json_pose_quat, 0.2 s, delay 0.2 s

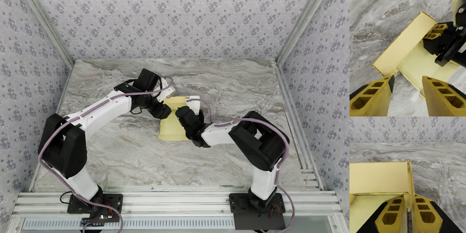R 390 -71 62, 88 -3 -47, -2 -100 2, 6. L 354 53 126, 32 -41 -86, -75 -66 4, 48. Camera -112 -3 855, 50 1 -86, 0 -100 -1
{"right": {"position": [0.390, -0.071, 0.062], "rotation": [0.012, 0.857, -0.004, 0.516], "gripper": 0.006}, "left": {"position": [0.354, 0.053, 0.126], "rotation": [0.127, 0.879, -0.394, 0.237], "gripper": 0.048}}

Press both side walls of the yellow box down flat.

{"right": {"gripper": 0.000}, "left": {"position": [0.344, 0.066, 0.126], "rotation": [0.069, 0.924, -0.203, 0.317], "gripper": 0.043}}
